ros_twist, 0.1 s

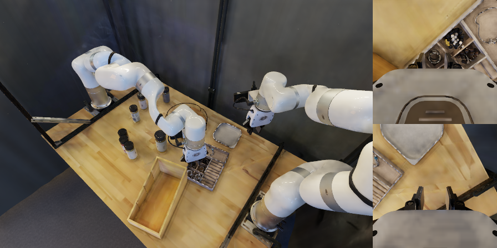R 249 -329 170, 0 0 -100, 80 -61 0, 37. L 6 -171 41, 0 0 -100, 83 -55 0, 35. Camera -386 -436 895, 50 40 -77, 62 -79 0

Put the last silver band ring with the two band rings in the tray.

right_twist: {linear: {x: 0.000, y: 0.000, z: 0.000}, angular: {x: 0.00, y: 0.00, z: 0.00}}
right_gripper: {position: 0.037}
left_twist: {linear: {x: 0.016, y: 0.015, z: 0.166}, angular: {x: -0.03, y: 0.00, z: 0.00}}
left_gripper: {position: 0.036}
